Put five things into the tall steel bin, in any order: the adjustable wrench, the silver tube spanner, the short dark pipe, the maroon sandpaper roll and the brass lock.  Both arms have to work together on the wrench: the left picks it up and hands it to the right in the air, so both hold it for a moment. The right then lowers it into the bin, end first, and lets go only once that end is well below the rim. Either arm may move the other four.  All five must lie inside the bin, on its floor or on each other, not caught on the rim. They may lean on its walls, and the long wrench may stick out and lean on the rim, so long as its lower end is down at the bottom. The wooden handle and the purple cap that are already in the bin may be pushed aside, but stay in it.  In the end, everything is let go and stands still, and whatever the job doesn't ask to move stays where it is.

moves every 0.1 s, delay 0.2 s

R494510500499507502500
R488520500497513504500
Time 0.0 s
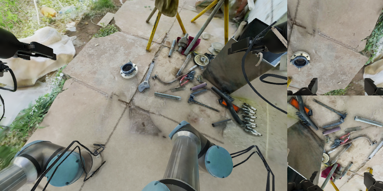C565 R591580335500586550400502496087 L410584326499589546400500498088

R478537500495524507493
R469550500493534509493
R463560500491541511488
R459567500490546512488
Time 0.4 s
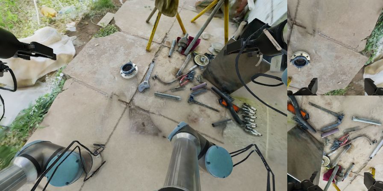C565 R588586335503588548400498509087 L410584326499589546400500498088

R457571499490548512489
R455572499490549512491
R455573499490549512490
R454574499490549512491
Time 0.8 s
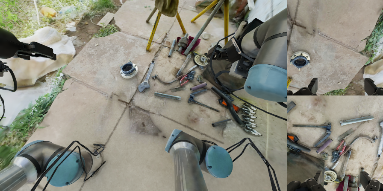C565 R578602335510592537412491546075 L410584326499589546400500498088

R454574499490549512490
R454574499490550513491
R454574498490550513489
R454574498489550513490
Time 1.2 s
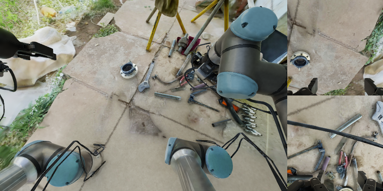C565 R567619335512596524439488578066 L410584326499589546400500498088

R454574498489550513489
R453574498489550513490
R456575498490546512490
R459575498491542511492
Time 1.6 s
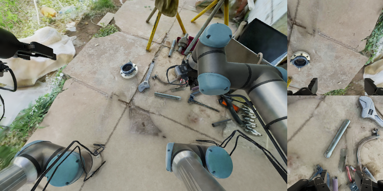C565 R556637335508599511478492597056 L410584326499589546400500498088

R468578498493533509495
R476580499494524506500
R485576499496515504500
R491572499498509502500
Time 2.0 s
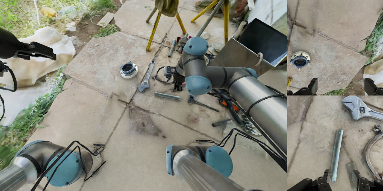C565 R547655335502600502511498599048 L410584326499589546400500498088

R495553498499505501500
R497535498
R499520498
R499510499
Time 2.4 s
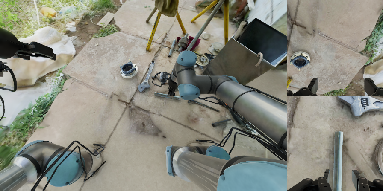C565 R545671334500600500518500598048 L410584326499589546400500498088

R499505499
R499502500
hold
hold
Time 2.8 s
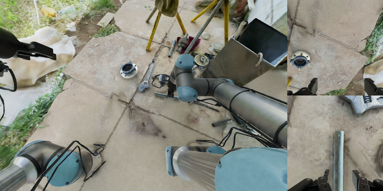C565 R545673334500600500519500598048 L410584326499589546400500498088

hold
R499509498
R498517497
R498525497
R498530497
R499526498
R499521499
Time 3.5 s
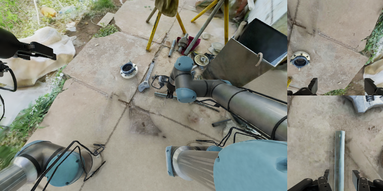C565 R545676334500600500519500598048 L410584326499589546400500498088

R500513499
R500508499
R500504499500501500460
R500501499500501500460
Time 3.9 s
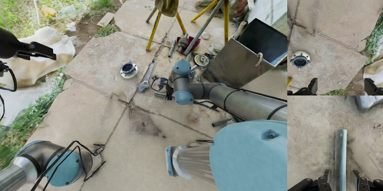C565 R544682334500600500519500598048 L410584326499589546400500498088

R500500499500500500460
hold
R500500500500500500464
R500500500500500500478
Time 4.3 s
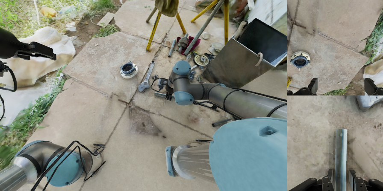C565 R544682334500600500519500598022 L410584326499589546400500498088

R500500500500500500479
R500485500500500500479
R500471500
R503445500500499500490
R505425501500498500490
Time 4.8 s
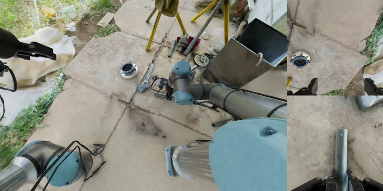C565 R544682333500600499519500598021 L410584326499589546400500498088

R523412502500490500490
R540406502500483500490
R556403503500476500490
R567403503500471500490
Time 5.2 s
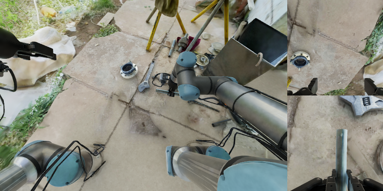C565 R547663334500600499515501599021 L410584326499589546400500498088

R572403503499469500490
R575404502499468500490
R576404502499468500490
R577404502499467500490
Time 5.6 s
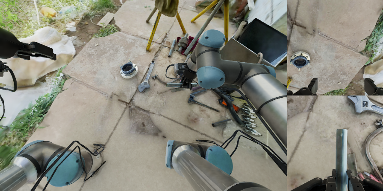C565 R563640336500600499491501600021 L410584326499589546400500498088

R577404502500467500490
R577404502500467500490
R577404502500467500490
R577404502500467500490
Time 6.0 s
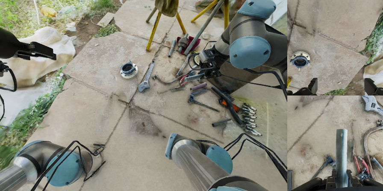C565 R581618337500600498464502593021 L410584326499589546400500498088

R577408505499467500490
R577412508499466500490
R577425517499464500490
R577437526499462500490
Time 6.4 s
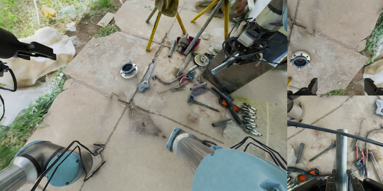C565 R600595339501600498440502580021 L410584326499589546400500498088

R578457540499458500490
R578473552499455500490
R577490565499453500490
R577503574499451500490
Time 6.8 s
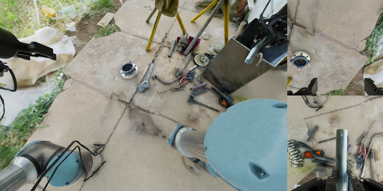C565 R618581346501600498417502556021 L410584326499589546400500498088

R568510571499455500490
R561513565499460500490
R543510546499471500490
R528507530499482500490
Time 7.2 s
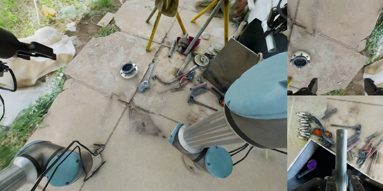C565 R635581364502600497402502520021 L410584326499589546400500498088

R516504516500490500490
R508502508500495500490
R504501503
R502500501
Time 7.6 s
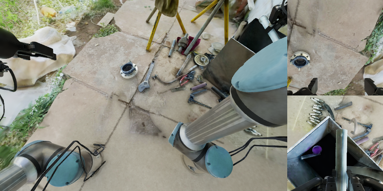C565 R641583371502600497400502505021 L410584326499589546400500498088

hold
hold
hold
hold
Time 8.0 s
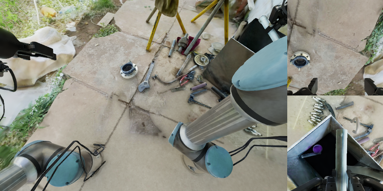C565 R642583371502600497400503504021 L410584326499589546400500498088

R504513501500501500490
R508527502500502500490
R511551501
R514571501
R515585499
R516594498
R516599498
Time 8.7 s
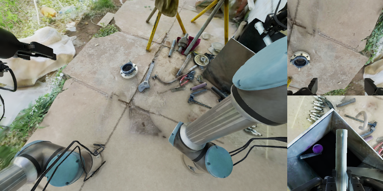C565 R645596372502600497400502506021 L410584326499589546400500498088

R516601497
R515599497
R515596497
R512580497
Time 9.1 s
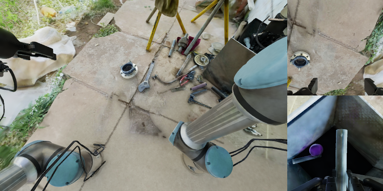C565 R649620372502600497400503506021 L410584326499589546400500498088

R509564498
R507550498
R505540498
R504529499
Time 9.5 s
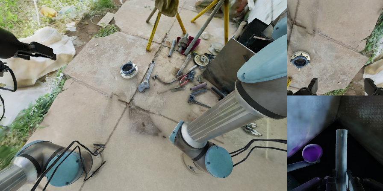C565 R652636371502600497400503506021 L410584326499589546400500498088

R502521499
R501514499500501500515
R501510499500501500515
R500506499500501500515
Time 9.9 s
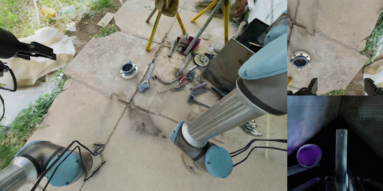C565 R653644371502600497400503506021 L410584326499589546400500498088

R500504499500501500515
R499503499499500500512
R499503499
R499502499
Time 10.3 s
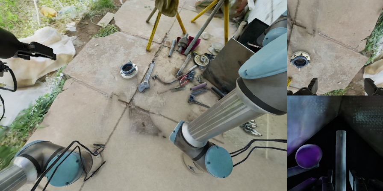C565 R653645371503600498400503507036 L410584326499589546400500498088

R499502499
hold
hold
hold
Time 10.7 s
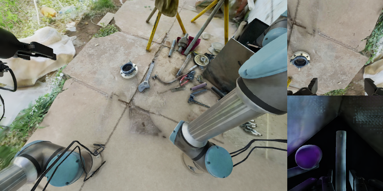C565 R653646371503600497400503507036 L410584326499589546400500498088

R496484500
R494468500
R490439501
R486414501
R483396501
R481385501
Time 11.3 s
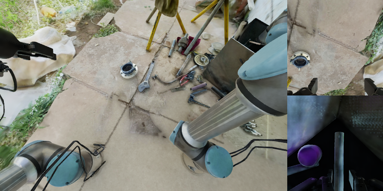C565 R652637371502600496400503506036 L410584326499589546400500498088

R480380500
R480377500
R479385491501504500500
R479393482501506500500
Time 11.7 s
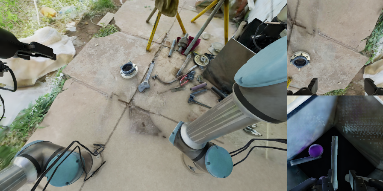C565 R648610372502600496400503506036 L410584326499589546400500498088

R479415461501513500500
R479433443501519500500
R480457420501527500508
R480475403502533500508
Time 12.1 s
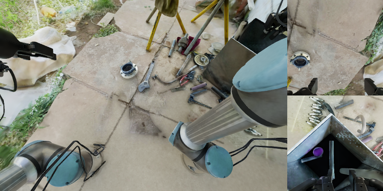C565 R643586366502600497401503513036 L410584326499589546400500498088

R480495394501536500512
R480508390502538500512
R480525395501538500509
R481537401501537500507
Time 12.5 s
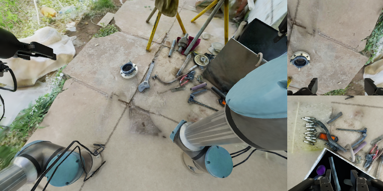C565 R639580343501600497408502539044 L410584326499589546400500498088

R482554412501536500500
R483567420501534500500
R484582431501533500500
R484594439501531500500
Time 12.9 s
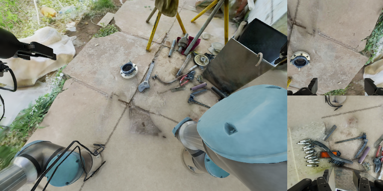C565 R635590320501600497424502565051 L410584326499589546400500498088

R485604446501530499500
R485610450501529499500
R486613452501529499500
R486615453501529500500
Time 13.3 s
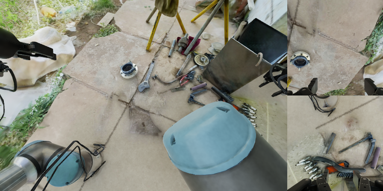C565 R632612305500600498443502582051 L410584326499589546400500498088

R487614456501527500500
R487612459501525500500
R489607468501520500500
R491602476501515500500
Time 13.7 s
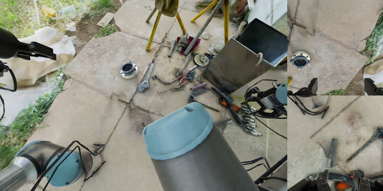C565 R630640294500600498464501593051 L410584326499589546400500498088

R494591485501509500500
R495581491501506500500
R497558495
R497538498
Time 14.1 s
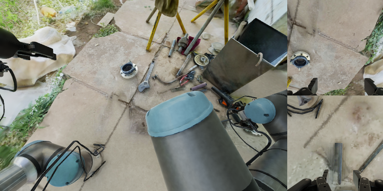C565 R628661289500600499474501597051 L410584326499589546400500498088

R498521499
R498510500
R499505500
R499503500
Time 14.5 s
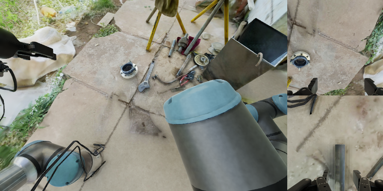C565 R628672288500600499476501597051 L410584326499589546400500498088

hold
hold
hold
hold
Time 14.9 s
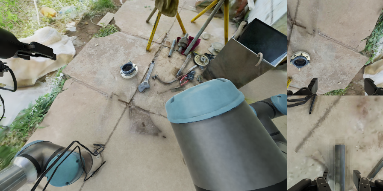C565 R628673288500600500476500597051 L410584326499589546400500498088

R501508500500499500500
R503516500
R503524500
R503529500
R502526500
R501520500
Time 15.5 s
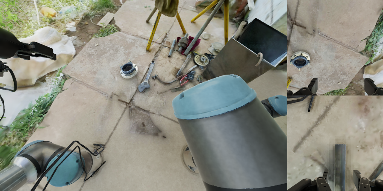C565 R628677288500600500476500597051 L410584326499589546400500498088

R500513500
R500507500
R500503500500500500460
R500500500500500500460
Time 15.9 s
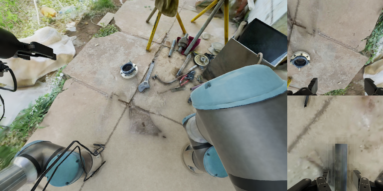C565 R629682288500600500476500597051 L410584326499589546400500498088

R500499500500500500460
hold
R500499500500500500461
R500499500500500500475
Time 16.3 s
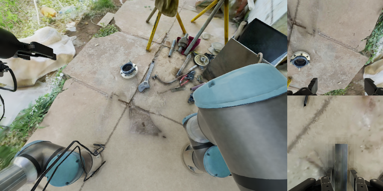C565 R628682288500600500476500597025 L410584326499589546400500498088

R501499500500500500475
R501499500500500500475
R501484500
R501469500
R502443502500498500490
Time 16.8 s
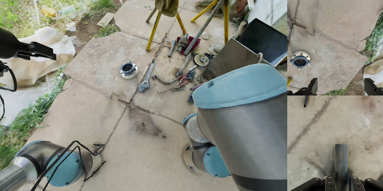C565 R628682288500600499476500597025 L410584326499589546400500498088

R502422504500497499490
R504404513501490500490
R505392522501483500490
R506386529501477500490
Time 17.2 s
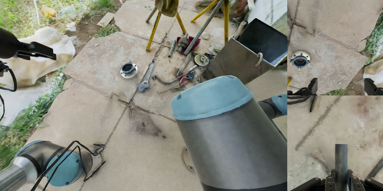C565 R629668289500600500474500597025 L410584326499589546400500498088

R506383534502474500490
R507381537502472500490
R507381538502471500490
R508381539502470500490
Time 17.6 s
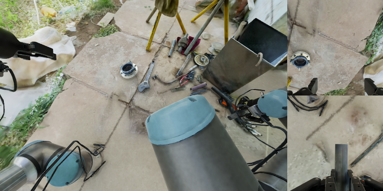C565 R631641296499600501456499590025 L410584326499589546400500498088

R508381540502470500490
R509384542502470500490
R509387544502470500490
R510399551502470500490
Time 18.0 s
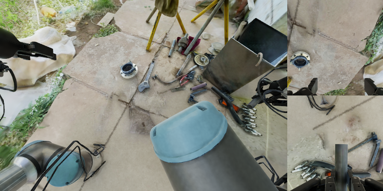C565 R633612305499600502436498577025 L410584326499589546400500498088

R511410557502469500490
R513429568502469501490
R514445578502469501490
R516466590502469501490
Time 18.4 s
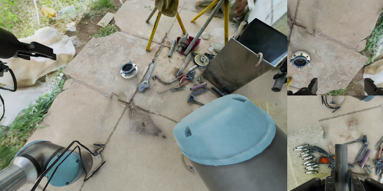C565 R635588318498600504419496558025 L410584326499589546400500498088

R518482601502468500490
R519496609502468500490
R520506615502468500490
R518510606502472500490
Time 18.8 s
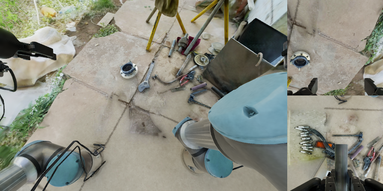C565 R638580336497600504408495538025 L410584326499589546400500498088

R515512595502475500490
R510510568501483500490
R506507544501489500490
R504505525500494500490
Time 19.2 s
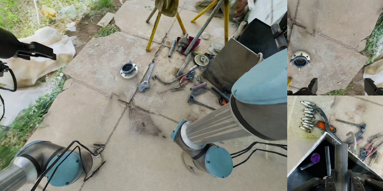C565 R643582363495600505401495513025 L410584326499589546400500498088

R502503513500497500490
R501502507
R501501504
R500501502
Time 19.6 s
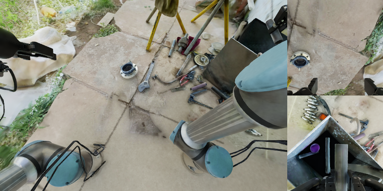C565 R643583369495600505400494508025 L410584326499589546400500498088

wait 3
R501517502
R503534503
R504561503
R505582504
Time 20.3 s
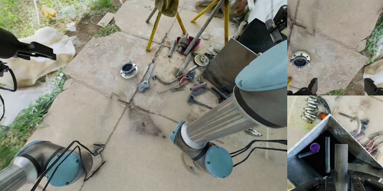C565 R644585370495600505400494508025 L410584326499589546400500498088

R506597503
R507607503
R507610503
R507611503
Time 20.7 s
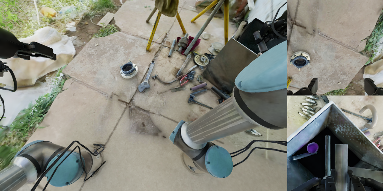C565 R645605371495600505400494507025 L410584326499589546400500498088

R506597502
R505581501
R504563501
R503549501
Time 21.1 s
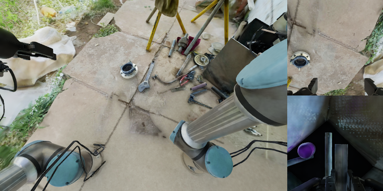C565 R647630372495600505400495507025 L410584326499589546400500498088

R502534500
R502524500
R501515500500500500515
R501510500500500500515
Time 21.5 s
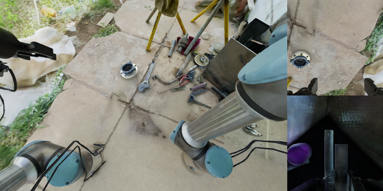C565 R647640372495600505400495507025 L410584326499589546400500498088

R501506500500500500515
R501504500500500500515
R501503499500500500512
R500502499
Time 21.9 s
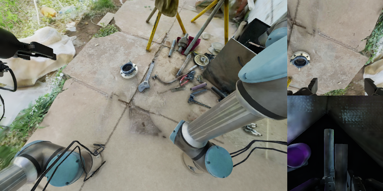C565 R647642372495600505400495507034 L410584326499589546400500498088

hold
hold
hold
hold
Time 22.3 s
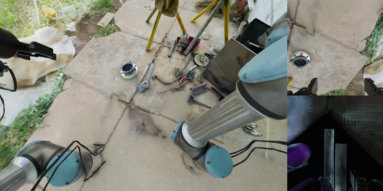C565 R647643372495600505400495507040 L410584326499589546400500498088

R499485499
R499469499
R497441498
R496417498
R494399497
R493388496
R492383495
